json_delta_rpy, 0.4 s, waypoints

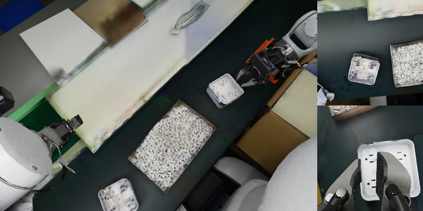R 267 -279 147, 24 73 -64, 94 -33 -2, 16. L 475 240 338, 40 -7 -91, -9 -99 4, 121. Camera 254 143 767, 24 -25 -94, -72 -69 0

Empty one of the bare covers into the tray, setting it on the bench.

{"right": {"position": {"x": -17.2, "y": -2.9, "z": -24.1}, "rotation": {"roll": 0.8, "pitch": -0.9, "yaw": 3.6}, "grip": 0.12}, "left": {"position": {"x": 0.0, "y": -0.1, "z": 0.0}}}
